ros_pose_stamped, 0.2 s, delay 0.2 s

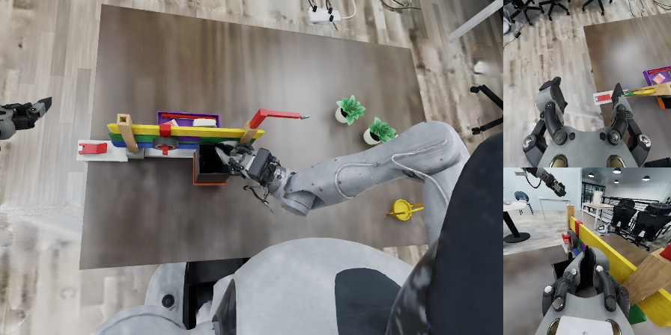R 365 94 191, 48 87 7, 86 -49 11, 8. L 435 489 269, 81 -16 -56, -19 -98 0, 86. Camera 141 208 875, 24 -26 -94, -6 -96 26
right_pose: {position: {x: 0.3651, y: 0.0944, z: 0.1912}, orientation: {x: -0.566, y: -0.378, z: -0.651, w: 0.335}}
right_gripper: {position: 0.0083}
left_pose: {position: {x: 0.4346, y: 0.4892, z: 0.2694}, orientation: {x: 0.880, y: -0.083, z: 0.466, w: 0.046}}
left_gripper: {position: 0.0858}

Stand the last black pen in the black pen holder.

right_pose: {position: {x: 0.3630, y: 0.0962, z: 0.1878}, orientation: {x: -0.566, y: -0.379, z: -0.650, w: 0.338}}
right_gripper: {position: 0.0000}
left_pose: {position: {x: 0.4346, y: 0.4891, z: 0.2693}, orientation: {x: 0.880, y: -0.082, z: 0.466, w: 0.045}}
left_gripper: {position: 0.0856}
